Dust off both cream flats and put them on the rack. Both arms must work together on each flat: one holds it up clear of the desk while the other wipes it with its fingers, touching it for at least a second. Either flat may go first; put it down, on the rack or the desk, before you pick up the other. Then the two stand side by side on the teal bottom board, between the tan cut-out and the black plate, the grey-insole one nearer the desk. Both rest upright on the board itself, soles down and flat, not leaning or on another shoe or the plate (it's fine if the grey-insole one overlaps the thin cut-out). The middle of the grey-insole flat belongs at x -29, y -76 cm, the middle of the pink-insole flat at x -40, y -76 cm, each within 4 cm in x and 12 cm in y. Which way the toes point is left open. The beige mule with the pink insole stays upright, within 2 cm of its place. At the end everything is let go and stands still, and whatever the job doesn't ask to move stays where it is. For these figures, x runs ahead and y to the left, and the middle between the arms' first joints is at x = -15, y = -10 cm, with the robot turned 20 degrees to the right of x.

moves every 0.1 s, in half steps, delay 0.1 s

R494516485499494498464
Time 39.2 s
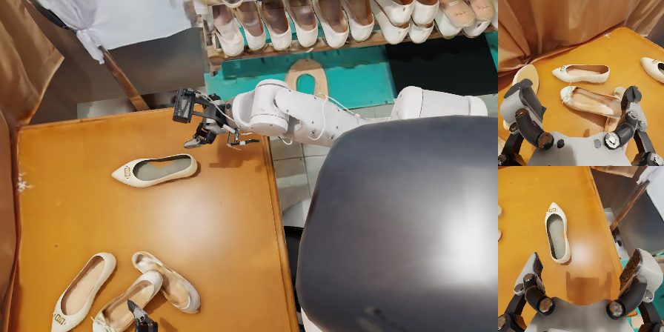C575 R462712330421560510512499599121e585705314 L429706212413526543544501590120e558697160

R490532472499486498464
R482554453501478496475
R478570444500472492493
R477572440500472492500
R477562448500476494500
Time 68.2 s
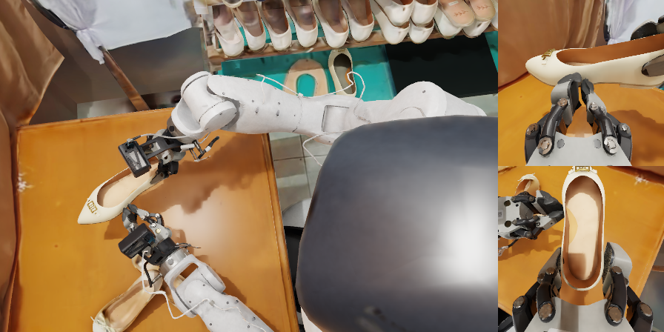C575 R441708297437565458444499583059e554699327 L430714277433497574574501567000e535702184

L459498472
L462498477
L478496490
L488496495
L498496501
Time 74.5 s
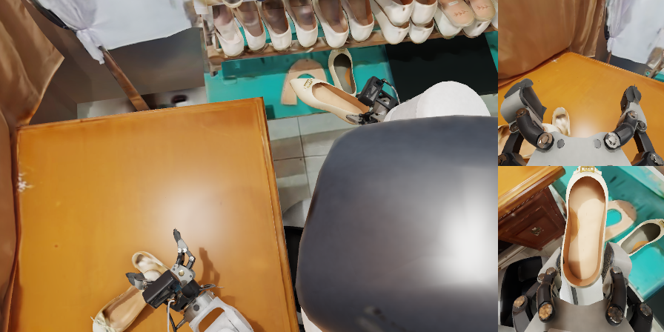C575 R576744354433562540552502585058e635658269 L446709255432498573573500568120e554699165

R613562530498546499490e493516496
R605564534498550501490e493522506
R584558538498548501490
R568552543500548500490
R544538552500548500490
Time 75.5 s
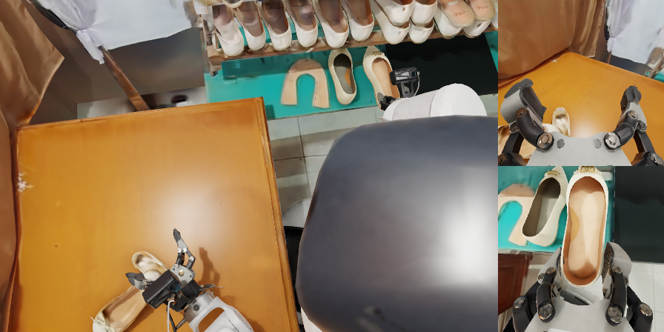C575 R610769380486564576598501517058e626677273 L446709255432498573573500568120e554699165

R494566558501508502490
R494554545
R496534524
R498518513
R499508504
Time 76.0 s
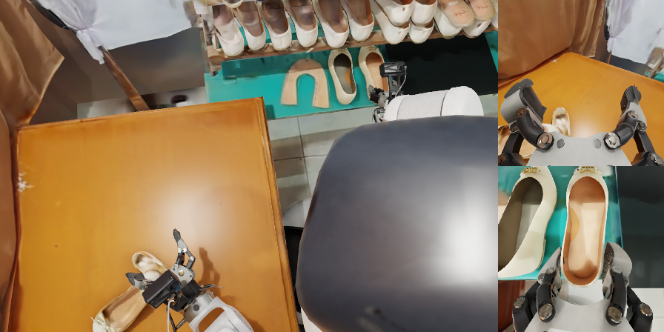C575 R609782392490563577599502511058e621688285 L446709255432498573573500568120e554699165

hold
hold
hold
hold
R500500500500500500519
R500500500500500500519
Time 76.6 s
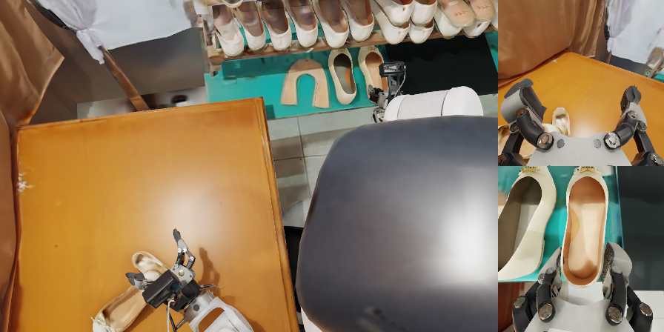C575 R609783392490563577599502512059e620689286 L446709255432497573573500568120e554699165

R500500500500500500516
hold
hold
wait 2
R502488485
R502476470
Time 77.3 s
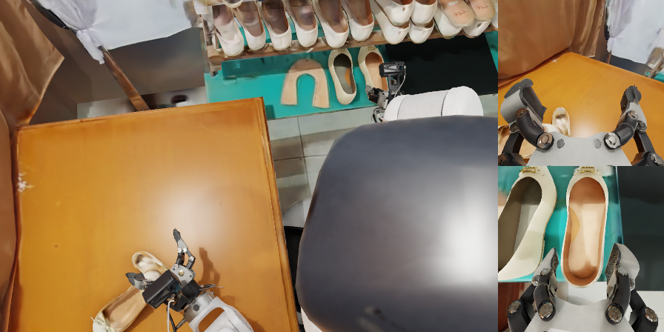C575 R609782392489563577599502512075e621688285 L446709255432497573573500568120e554699165

R507460444
R509448431
R510444426
R511444428
R508456441499500498540
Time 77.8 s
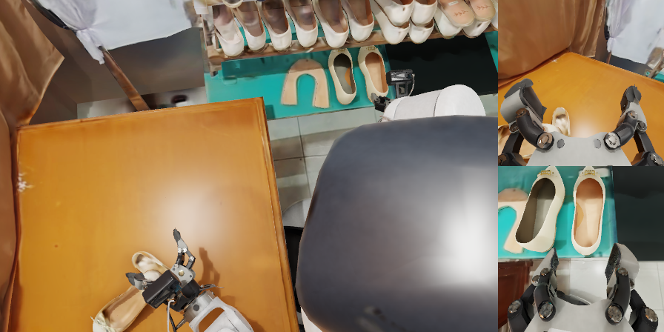C575 R609771379489562577599503512075e624679272 L446709255432497573573500568120e554699165

R510466454498500499540e524446474
R505482476498500499532e524462495
R503494489499498498513
hold
hold
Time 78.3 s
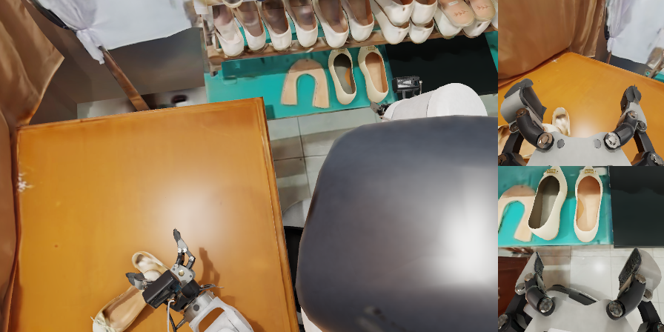C575 R610765371489563577599502512118e627671266 L446709255432497573573500568120e554699165

hold
hold
hold
hold
hold
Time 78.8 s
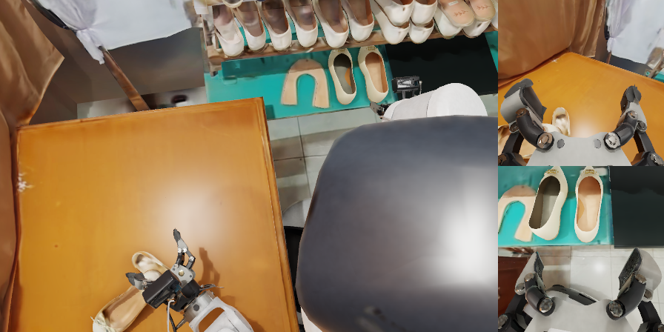C575 R610765371489563577599502512118e627671266 L446709255432497573573500568120e554699165

hold
hold
hold
hold
hold
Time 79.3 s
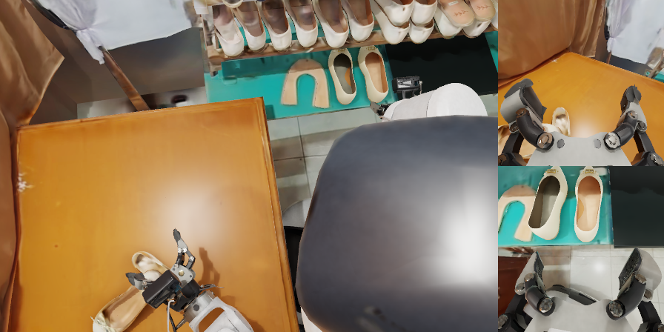C575 R610765371489563577599502512118e627671266 L446709255432497573573500568120e554699165

hold
hold
hold
hold
hold
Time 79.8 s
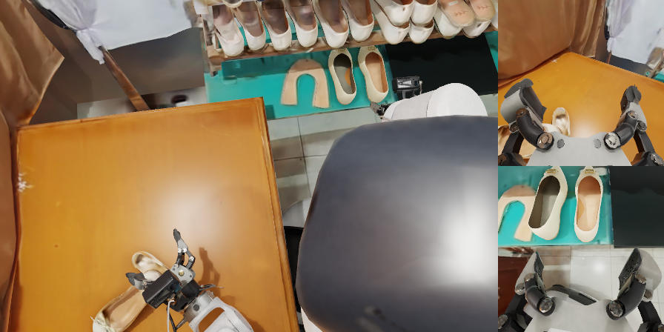C575 R610765371489563577599502512118e627671266 L446709255432497573573500568120e554699165

done
